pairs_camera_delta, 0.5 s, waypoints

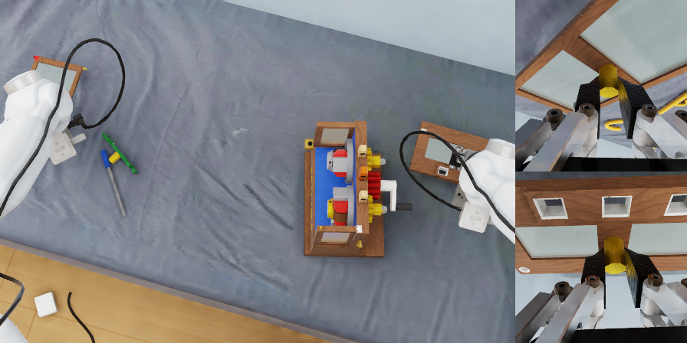R 397 -29 1432, 15 -16 98, -95 -28 10, 16. L -414 -132 1464, -26 -14 96, -87 47 -16, 15. Camera 1417, 0 -32 -95

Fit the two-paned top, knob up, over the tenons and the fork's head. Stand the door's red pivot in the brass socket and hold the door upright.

R: position x=-2 y=-5 z=-8 rotation rx=-0.1 ry=-0.6 rz=-1.6 grip=-16 | L: position x=+8 y=+1 z=-5 rotation rx=-0.2 ry=+1.1 rz=-1.0 grip=-15
